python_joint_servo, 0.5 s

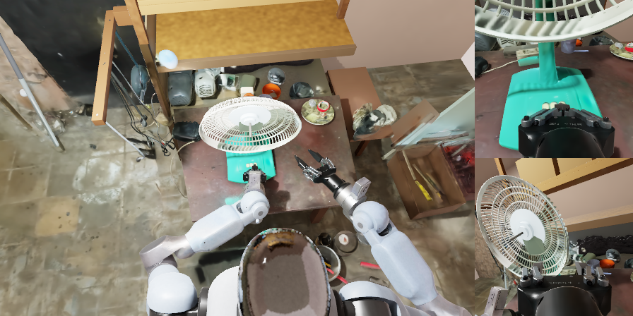R joints -70 35 29 127 69 -18 0, 502 -146 305, 80 58 -14, 54 -80 -25, 62. L joints 29 -71 30 -96 -65 21 -64, 590 9 59, 83 -3 -56, -3 -100 0, 0. Camera -49 58 1258, 49 2 -87, 2 -100 -1
right.servo_j([-1.217, 0.616, 0.499, 2.208, 1.200, -0.311, -0.007])
right.gripper.move(0.062)
left.servo_j([0.508, -1.232, 0.522, -1.681, -1.141, 0.372, -1.121])
left.gripper.move(0.000)

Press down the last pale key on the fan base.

left.servo_j([0.495, -1.231, 0.555, -1.665, -1.142, 0.340, -1.122])
